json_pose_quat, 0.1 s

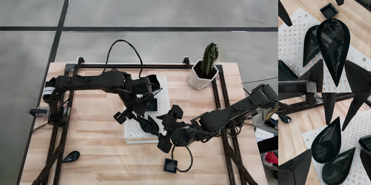R -83 -45 253, 32 75 -57, 92 -39 0, 61. L -47 25 238, -38 -36 -85, -68 73 0, 24. Camera -305 24 1040, 43 0 -90, 1 -100 0
{"right": {"position": [-0.083, -0.045, 0.253], "rotation": [0.256, -0.740, -0.489, -0.385], "gripper": 0.061}, "left": {"position": [-0.047, 0.025, 0.238], "rotation": [0.252, 0.351, -0.896, 0.100], "gripper": 0.024}}

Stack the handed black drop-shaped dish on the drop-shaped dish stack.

{"right": {"rotation": [0.257, -0.740, -0.488, -0.385], "gripper": 0.062}, "left": {"position": [-0.044, 0.022, 0.239], "rotation": [0.252, 0.350, -0.896, 0.101], "gripper": 0.017}}
